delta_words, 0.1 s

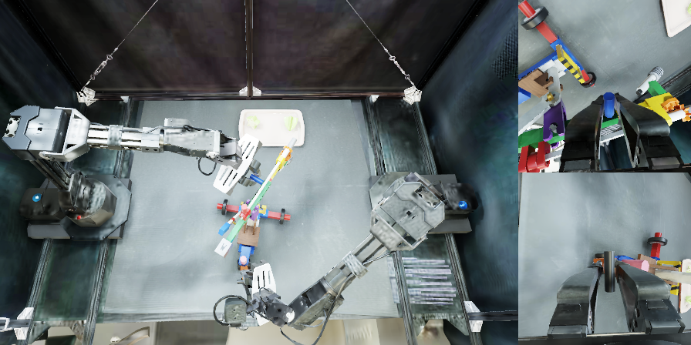R -25 896 107, -54 70 46, -7 -59 81, 11. L 3 788 342, 37 93 9, 51 -28 81, 11. Camera 974, 1 91 42, 100 -2 0

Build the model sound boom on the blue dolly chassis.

R right 0 close 11 L down 2 away 1 tipaway 0 close 11
